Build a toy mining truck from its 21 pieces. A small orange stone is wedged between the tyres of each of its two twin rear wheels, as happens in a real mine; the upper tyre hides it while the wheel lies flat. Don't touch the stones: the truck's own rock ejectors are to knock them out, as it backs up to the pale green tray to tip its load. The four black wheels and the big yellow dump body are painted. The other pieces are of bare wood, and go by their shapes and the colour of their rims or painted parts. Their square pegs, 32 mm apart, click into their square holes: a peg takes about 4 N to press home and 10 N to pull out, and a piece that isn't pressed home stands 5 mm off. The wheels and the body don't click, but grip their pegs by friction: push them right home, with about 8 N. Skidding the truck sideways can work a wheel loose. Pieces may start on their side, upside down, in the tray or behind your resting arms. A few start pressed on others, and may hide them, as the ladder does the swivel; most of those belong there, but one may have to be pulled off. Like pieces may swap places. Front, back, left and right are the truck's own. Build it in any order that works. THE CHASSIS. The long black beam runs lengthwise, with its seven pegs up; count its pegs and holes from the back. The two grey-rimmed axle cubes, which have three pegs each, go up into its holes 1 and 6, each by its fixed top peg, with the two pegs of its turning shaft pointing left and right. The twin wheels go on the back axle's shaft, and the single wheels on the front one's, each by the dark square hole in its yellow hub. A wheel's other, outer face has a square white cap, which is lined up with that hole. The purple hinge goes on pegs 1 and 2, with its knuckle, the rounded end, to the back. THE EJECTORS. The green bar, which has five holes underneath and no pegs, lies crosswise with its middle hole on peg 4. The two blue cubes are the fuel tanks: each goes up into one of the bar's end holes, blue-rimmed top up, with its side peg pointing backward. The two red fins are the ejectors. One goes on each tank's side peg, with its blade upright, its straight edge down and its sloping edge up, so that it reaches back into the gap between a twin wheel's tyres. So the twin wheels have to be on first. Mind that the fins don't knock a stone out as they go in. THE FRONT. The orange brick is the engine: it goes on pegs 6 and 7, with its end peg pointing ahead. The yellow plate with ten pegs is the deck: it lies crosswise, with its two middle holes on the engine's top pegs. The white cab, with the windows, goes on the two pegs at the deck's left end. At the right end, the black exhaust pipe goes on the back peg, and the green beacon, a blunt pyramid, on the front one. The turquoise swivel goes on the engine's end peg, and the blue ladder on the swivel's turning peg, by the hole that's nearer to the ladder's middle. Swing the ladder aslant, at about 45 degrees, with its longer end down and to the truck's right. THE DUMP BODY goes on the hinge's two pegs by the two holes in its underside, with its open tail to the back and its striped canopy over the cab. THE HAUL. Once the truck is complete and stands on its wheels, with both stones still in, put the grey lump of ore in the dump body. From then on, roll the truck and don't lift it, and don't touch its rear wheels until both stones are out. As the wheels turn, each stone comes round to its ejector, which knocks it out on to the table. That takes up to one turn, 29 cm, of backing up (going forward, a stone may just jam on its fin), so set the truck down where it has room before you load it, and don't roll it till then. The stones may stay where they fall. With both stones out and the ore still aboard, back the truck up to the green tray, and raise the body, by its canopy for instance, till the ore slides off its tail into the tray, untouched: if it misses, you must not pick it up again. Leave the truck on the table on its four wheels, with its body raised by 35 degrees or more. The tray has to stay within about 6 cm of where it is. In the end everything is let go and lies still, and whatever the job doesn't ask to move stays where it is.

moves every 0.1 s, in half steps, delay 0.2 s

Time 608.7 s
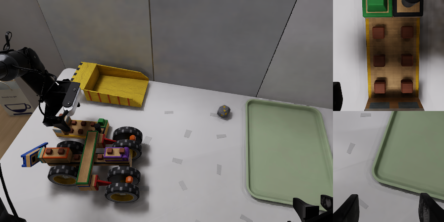C552 R569622292497572569600496508051 L426654367524597500490503401089

hold
hold
hold
hold
hold
hold
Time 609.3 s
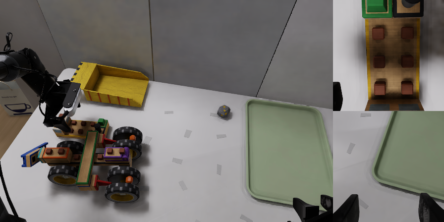C552 R569622292497572569600496508051 L426655367525597500490503401089

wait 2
L504514499
L506528499
L510542500500502500500
L514548499
L515546501
L516544501
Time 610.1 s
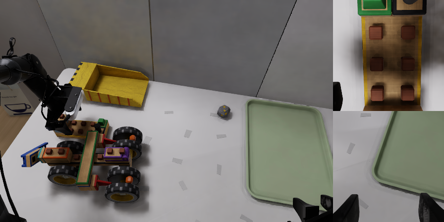C552 R569622292497572569600496508051 L426660367525597500490502401089

L515536501
L515530501
L513522501
L511518502
L508510500
